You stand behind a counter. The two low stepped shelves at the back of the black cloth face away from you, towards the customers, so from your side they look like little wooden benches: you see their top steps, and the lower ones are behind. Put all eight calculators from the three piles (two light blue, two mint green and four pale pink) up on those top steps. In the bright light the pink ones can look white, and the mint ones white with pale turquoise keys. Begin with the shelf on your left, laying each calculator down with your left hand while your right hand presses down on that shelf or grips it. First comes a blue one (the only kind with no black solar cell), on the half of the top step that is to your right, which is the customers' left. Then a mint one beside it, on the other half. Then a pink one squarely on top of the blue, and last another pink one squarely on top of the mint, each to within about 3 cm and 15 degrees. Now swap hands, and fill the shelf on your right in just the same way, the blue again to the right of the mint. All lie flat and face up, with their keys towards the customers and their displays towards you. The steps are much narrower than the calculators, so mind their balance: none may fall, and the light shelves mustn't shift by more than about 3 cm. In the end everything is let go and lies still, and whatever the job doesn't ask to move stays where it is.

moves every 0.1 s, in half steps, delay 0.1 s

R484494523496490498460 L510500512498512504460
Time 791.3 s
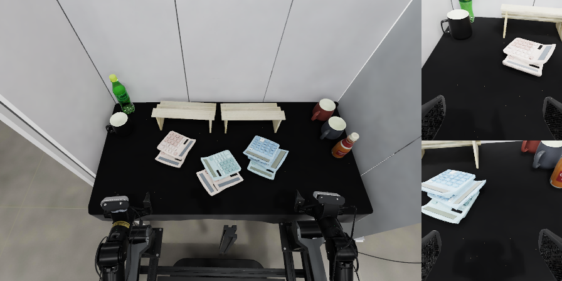C560 R589704312505553584600502493100 L430701311494551586600500507100

R470488545490478497460 L521498524497522505460
R456482565488470496460 L530498533495530509460
R450476576491466495460 L535496541495534509470
R448474575493466496460 L537498542495534509483
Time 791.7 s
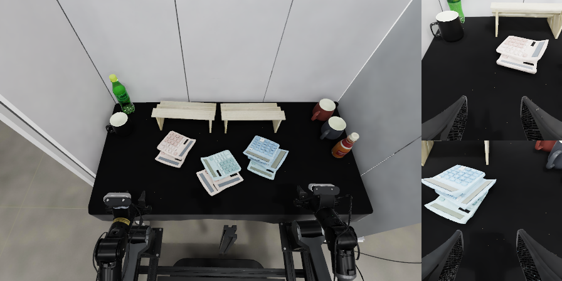C560 R585703319497559581600501503045 L432701314501553585600503497047

R446474575496468495464 L541498539495534509495
R446476575496470495479 L539498538497532510500
R445478577496470494500 L539498538499530511500
R458484560498478495500 L530496529500522509500
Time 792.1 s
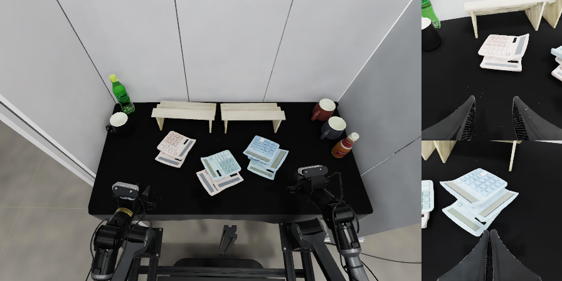C560 R576700331483564575597499523000 L439701320515557581597508477036

R456486559498478495500 L530496529502522510500
R450486562497478496500 L536498530499526511500
R443486572496474494500 L545496534499530511500
R456488556498480495500 L537494528501522507500
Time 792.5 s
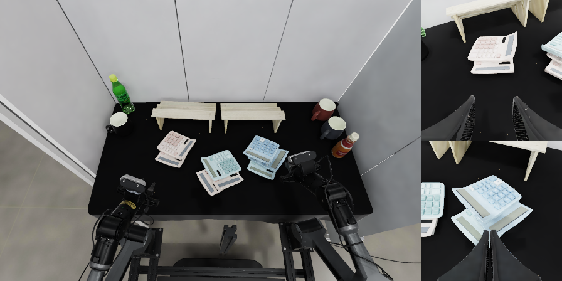C560 R569698341476567570594497534000 L444702324521559577592514464036

R453490557500480496500 L539490529503522508500
R448492561500478496500 L543490531503524508500
R441492571498476495500 L552490535503528511500
R454492555500482496500 L539488529504522509500
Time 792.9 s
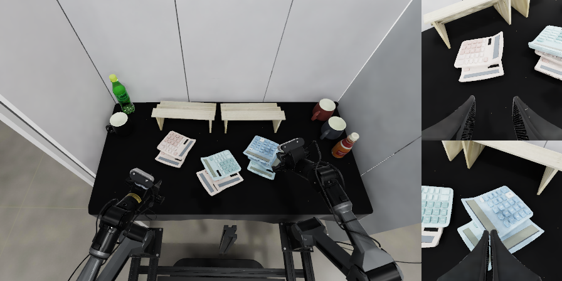C560 R561698350470569566589496545000 L450702328528562573586518452036

R452494554500482496500 L542490528503522511500
R446500558500480496500 L547492531503524511500
R438496567501478494500 L556494535504528513500
R450498553500484496500 L544492529506522510500
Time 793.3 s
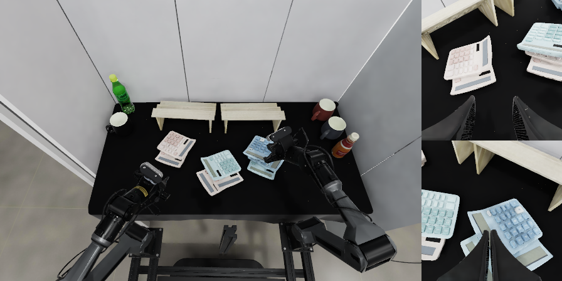C560 R553698359466572561584494554000 L456703332533564569578523442036

R450498553500484496500 L549492527506522510500
R446502558500482496500 L553494527505524512500
R437504566501478494500 L562494532504526513500
R449504550502482496500 L550494526504520509500
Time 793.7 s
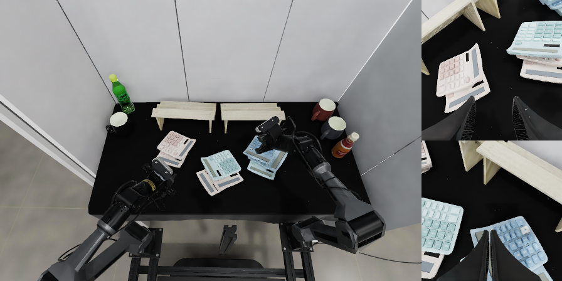C560 R546698367463573557579493561000 L463703335536566566570528434036

R449504548502482496500 L554496526506522510500
R444506552502482496500 L561498527505524512500
R435508561501480494500 L569500531507528513500
R449508546500484496500 L555496524506522510500
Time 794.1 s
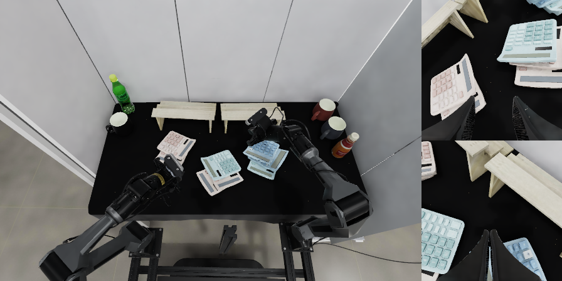C560 R537699378459574554572490569000 L472705340539569561557533425036

R450510544500482496500 L558498523506522510500
R444512548500480496500 L564502524505524512500
R435514557500478496500 L576504528507526513500
R448514541500482496500 L561500522507522508500
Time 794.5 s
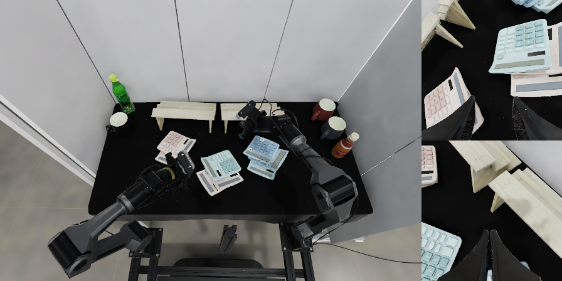C560 R530701385456574551566489574000 L479707343541572557547537420036

R448516541500482496500 L563502521509522509500
R443516545502480496500 L570504522508524511500
R434518554502478496500 L582508524509526514500
R447516538501482498500 L564504519508522511500
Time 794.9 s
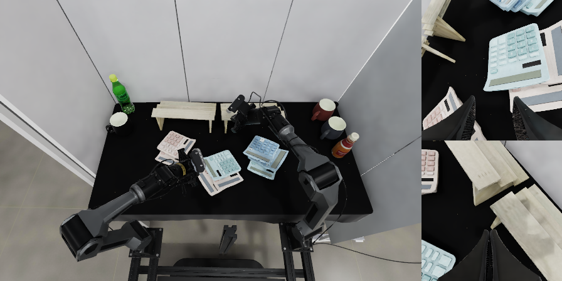C560 R521703394453575547559487580000 L489709346542574553534542416036

R447518538503482499500 L567506519508522511500
R442518542504480500500 L573508520508524511500
R433520551505478498500 L586512521510526512500
R448518536503482499500 L568508517509522509500
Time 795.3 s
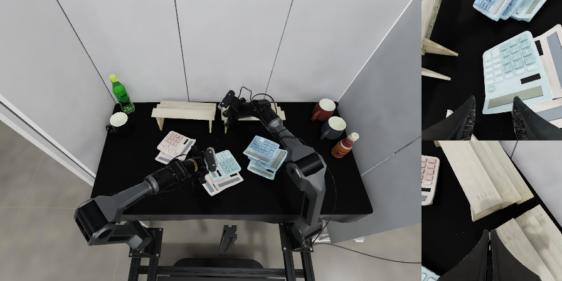C560 R512706403448574543549484586000 L500711350543576550518547413036

R454518528503484499500 L570510516509522509500
R457516527504484500500 L579512518510524512500
R452514532506484501500 L591516520511528513500
R465512520504488500500 L568512512509520509500
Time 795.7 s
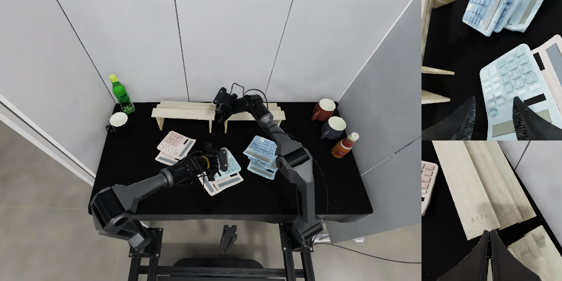C560 R505709409445572541543482589000 L512714353543577547504551414036

R479508505502492501500 L566514511509520509500
R488504496 L575516512510522512500
R491500495 L589522514511526513500
R493500496 L567518510508520511500
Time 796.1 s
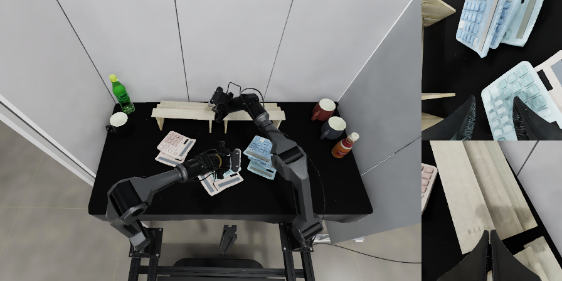C560 R503710410444572540540482590000 L523717355544577546491555417036

R495500497 L565520509510520512500
R495500497 L568520508510520512500
R496500498 L572520508511522513500
L564520506510520512500
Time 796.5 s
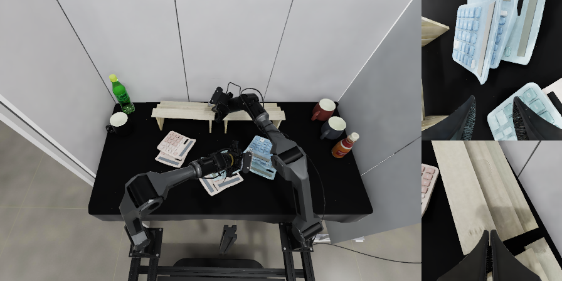C560 R502710410443572540540482590000 L532721357544578545481557420036

L544514502507514508500
L536510500506510505500
L533508501506510505500
L533508501504510505500
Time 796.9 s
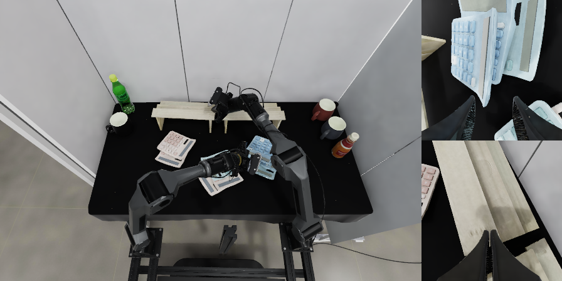C560 R502710410443572540540482590000 L538723359544578545472559424036

L530508499504508505500
L526508498504506502500
L527506496504506502500
L526506498504506502500
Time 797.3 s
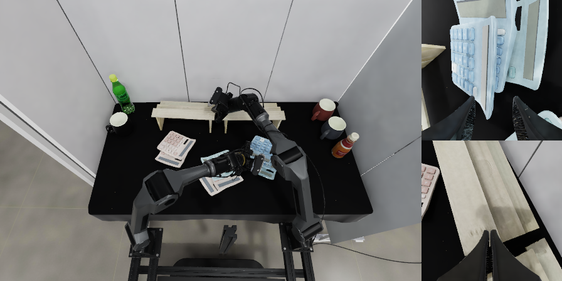C560 R502710410443572540540482590000 L542725359544578545468560427036

L526504498504508502500
L520502497504506502500
L516502495
L512500495
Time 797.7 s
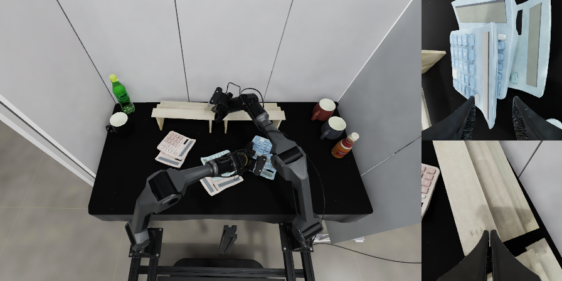C560 R502710410443572540540482590000 L544726360544578545466561428036

L510500494
L509500496
L509500496
L507500495
L505500496
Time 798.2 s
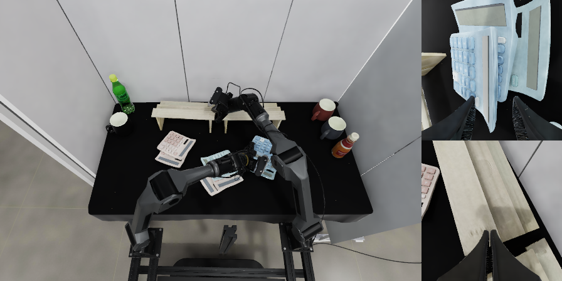C560 R502710410443572540540482590000 L545726359545578545465561429036

hold
hold
hold
hold
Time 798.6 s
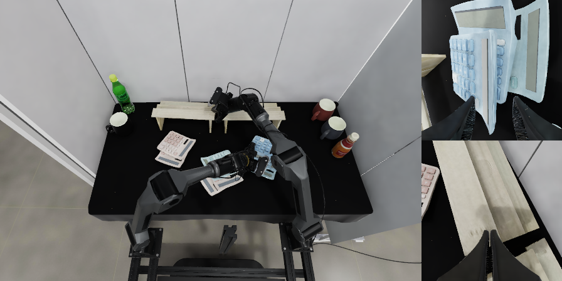C560 R502710410443572540540482590000 L546726359545578545465561429036

R496514498502500501500 L516508508501500498500
R495526497505498503500 L530516516503500495500
R494538495507500504500 L535526520
R494534495509500505500 L534530522
R497524496507500504500 L528524519
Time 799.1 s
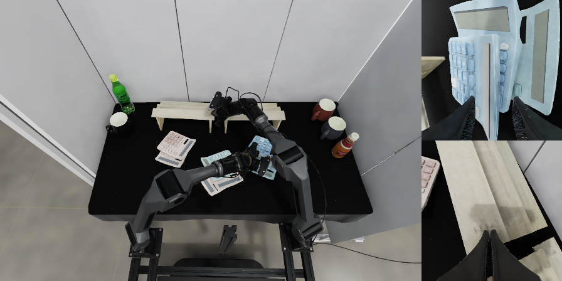C560 R502716409442572540539481590000 L549729361545577545466561429036

R500526496 L522518518
R501532494 L512508515
R502536492 L505500512
R504534493 L502494510502500496489
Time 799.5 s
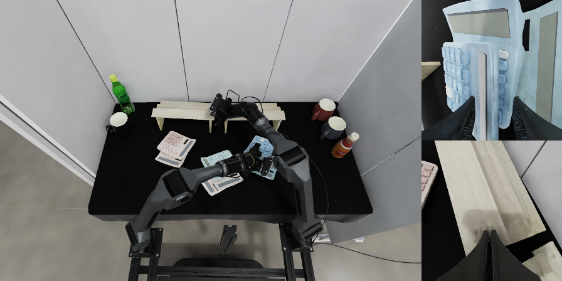C560 R501717409440568543540478589000 L552733363545577545465561429036

R505534491496500495500 L502492510502500496489
R505534491496500495500 L502494510502500496494
R505534491494500495500 L501494507
R505534491494498495500 L499496506
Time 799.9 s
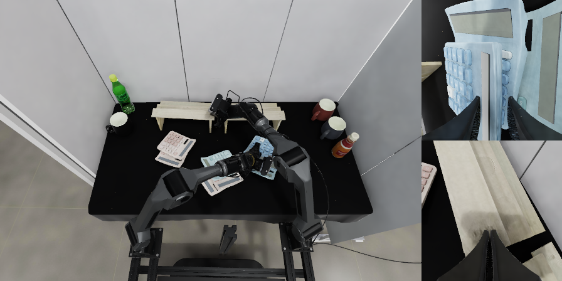C560 R501717409440567544540478589000 L552733363546577545466562429025

R505534491494498495500 L501498503
R505532491494498495500
R505532491494500495500
R505532491494500495500 L498500499500502500476
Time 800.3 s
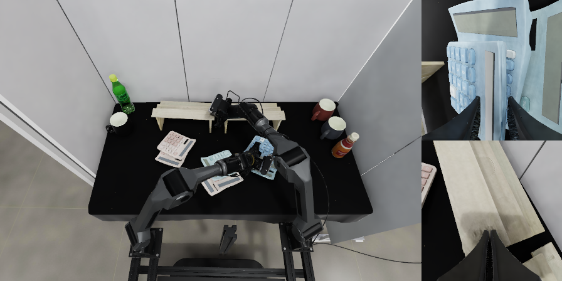C560 R501717409440566544540477589000 L553733364546576546466563430025

R503532490494498495500 L498500499500502500476
R503530490494498495500 L498500499500500500484
R503532490492498494500 L499500497500500500484
R505532491492498494500 L499500497498500499484
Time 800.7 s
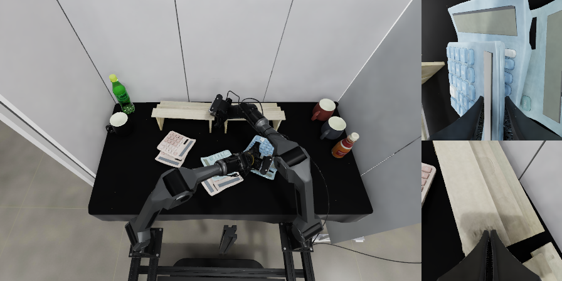C560 R501717409440566545541477588000 L553733364546576546466563430018

R503530490494498495500 L499486497
R504530493494498495500 L499474497
R505530491494498495500 L499474497
R503532490492498494500 L500466500
R503532490492498494500 L502460501
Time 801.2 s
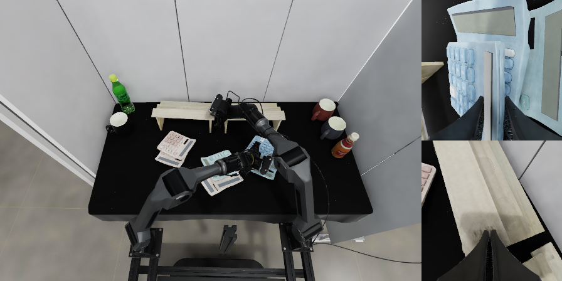C560 R501717409440566545541477588000 L552732364546577544465562429018

R503530490494498495500 L502456501
R504530493494498495500 L504454502
R503530490494498495500 L506450501
R503530490492498494500 L506450501505500496490
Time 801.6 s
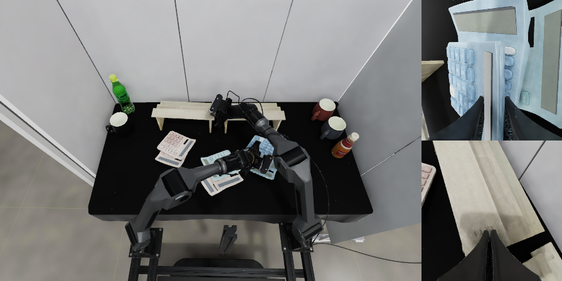C560 R501717409440566545541477588000 L552730364545578544464561429018

R503530490492498494500 L506450501505500496490
R503530490494498495500 L506456501503500495490
R504530493494498495500 L507462499503500495490
R504530493494498495500 L508468497503500495490
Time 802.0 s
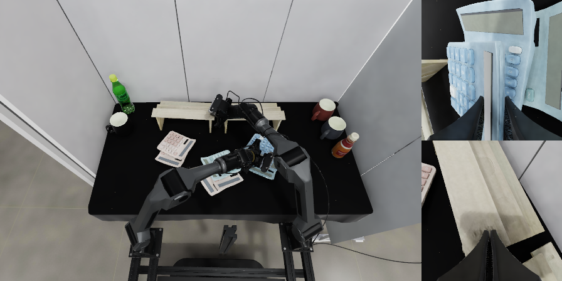C560 R501717409440566545541477588000 L552728364544578544464561429018

R503530490492498494500 L507470499
R503530490492498494500 L507470499503500495490
R503530490494498495500 L507470499503500495490
R504530493494498495500 L507474499
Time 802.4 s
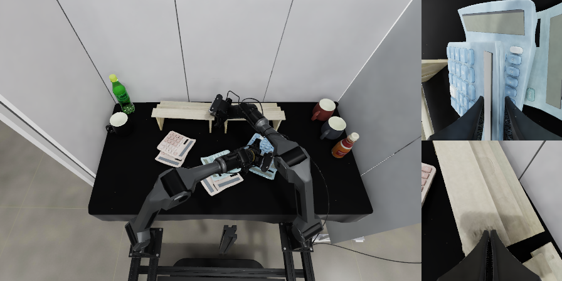C560 R501717409440566545541477588000 L552726364545577545465561429018

R504530493494498495500 L507482499
R503530490492498494500 L504492497
R503532490492498494500
R503530490494498495500
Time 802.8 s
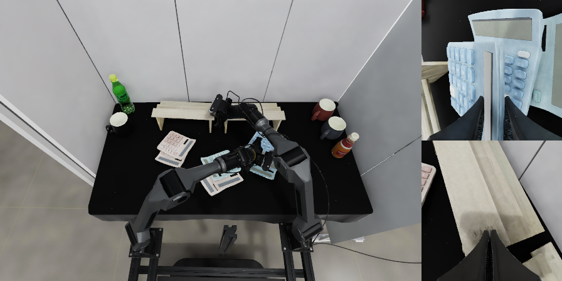C560 R501717409440566545541477588000 L553723364546576545466563430018

R504530493494498495500
R504530493494498495500
R503530490492498494500 L471496492498496504490
R503530490492498494500 L444488482498492508490
R503530490494498495500 L444488482498492508490
R504530493494498495500 L435488482500492509490
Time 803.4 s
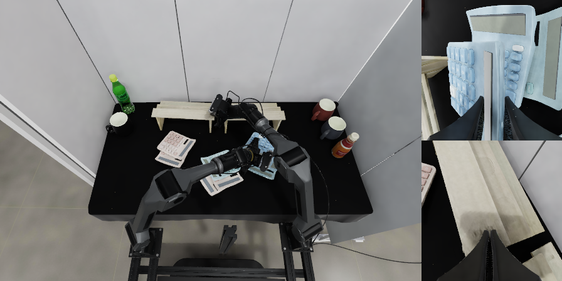C560 R501717409440566545541477588000 L547721362543578546467561428018

R504530493494498495500 L427490480502492510490
R503530490492498494500 L415490477501490512490
R503530490492498494500 L438494486500492509490
R503530490494498495500 L436494485501492507490
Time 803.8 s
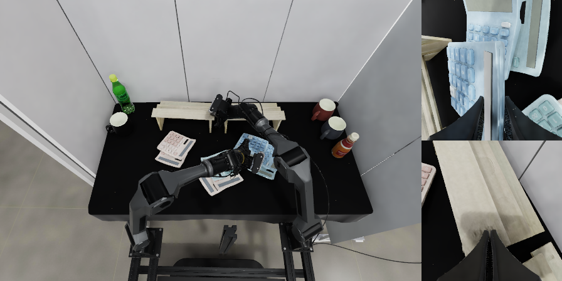C560 R501717409440566545541477588000 L536717358538579548469560426018

R504530493494498495500 L430492482503492508490
R504530493494498495500 L414492479503490511490
R503530490492498494500 L435494487502492510490
R503530490492498494500 L435494487503492508490
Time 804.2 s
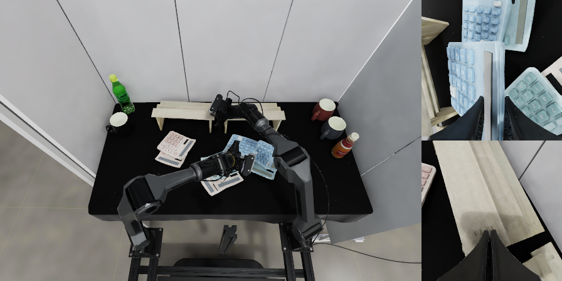C560 R501717409440566545541477588000 L525714355534580550472559425018

R505530491494498495500 L428494483503490508490
R504530493494498495500 L413494480503488511490
R504530493494498495500 L432498488502492510490
R503532490492498494500 L431498489504492509490
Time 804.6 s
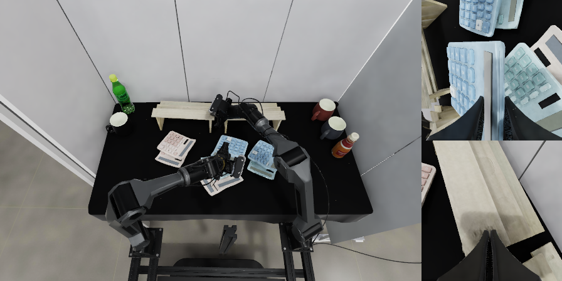C560 R501717409440566545541477588000 L514711352529580553474560424018

R503530490492498494500 L425498488504490509490
R503530490494498495500 L410496487504486509490
R504530493494498495500 L429500493504488509490
R504530493494498495500 L427498498504486509490
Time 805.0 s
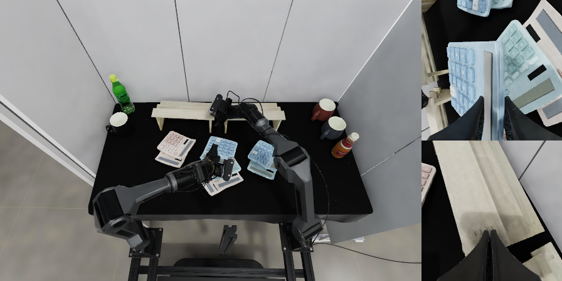C560 R501717409440566545541477588000 L503709348525579556478561424018

R503530490492498494500 L419498501506484510490
R503530490492498494500 L405496501506482510490
R503530490494498495500 L427500503504486509490
R504530493494498495500 L429498520506484510490
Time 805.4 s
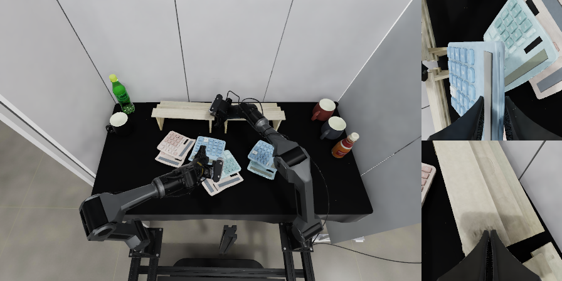C560 R501717409440566545541477588000 L492706347520578560483563424018

R504530493494498495500 L426496534506482510490
R503530490492498494500 L416492545508480511490
R503530490492498494500 L432494562506484510490
R503530490494498495500 L452496576506488510490
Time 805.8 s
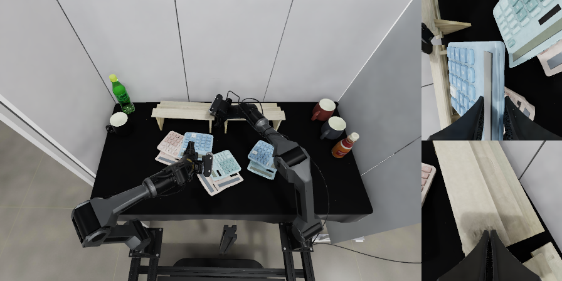C560 R501717409440566545541477588000 L481704353512576564490565424018

R504530493494498495500 L472496589505492507490
R504530493494498495500 L489500569503498504490
R503530490492498494500 L500506570501500503490
R503530490492498494500 L503508578502500501490
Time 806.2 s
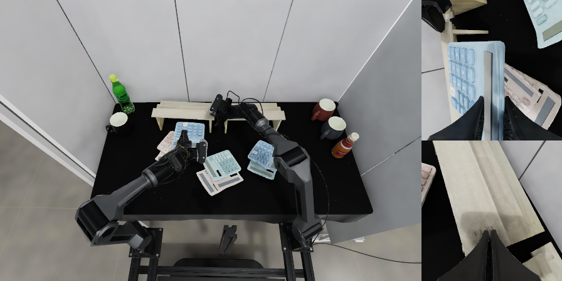C560 R501717409440566545541477588000 L477702364508575566492566426018

R503530490494498495500 L504508592
R504530493494498495500 L504508572
R504530493494498495500 L506510571500502500490
R503530490492498494500 L506512571501502498490
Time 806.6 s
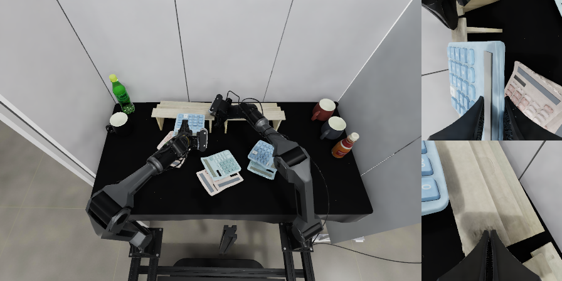C560 R501717409440566545541477588000 L478702376508574566493567426018

R503530490492498494500 L508514576
R503530490494498495500 L506514568
R504530493494498495500 L504512549502502501490
R504530493494498495500 L504512540
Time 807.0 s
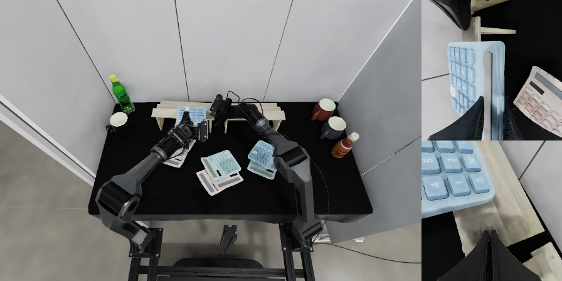C560 R501717409440566545541477588000 L478703386509574567494567426018

R503532490492498494500 L503512538503504499490
R503530490492498494500 L503512538
R503530490494498495500 L503512533
R504530493494498495500 L502512530
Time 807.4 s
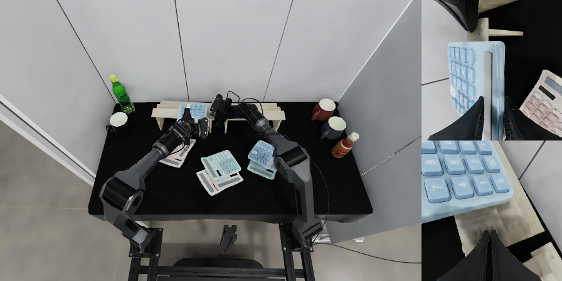C560 R501717409440566545541477588000 L479703390511573567494568427018

R504530493494498495500 L502512528
R503530490492498494500 L502512528501502498490
R503530490492498494500 L501512530
R503530490494498495500 L502510523
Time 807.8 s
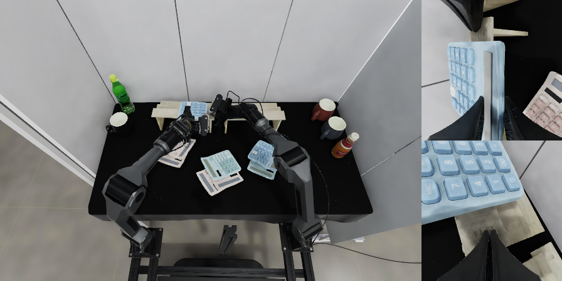C560 R501717409440566545541477588000 L479704393512573567494568427018

R504530493494498495500 L500510518
R504530493494498495500 L500510513
R503532490492498494500 L501510512
R503532490492498494500 L501510512
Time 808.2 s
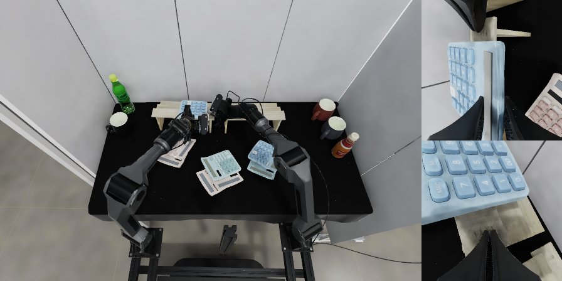C560 R501717409440566545541477588000 L479704394512573567494568427018

R503530490494498495500 L499510511
R504530493494498495500 L498508508
R503530490494498495500 L499504506
R503530490492498494500
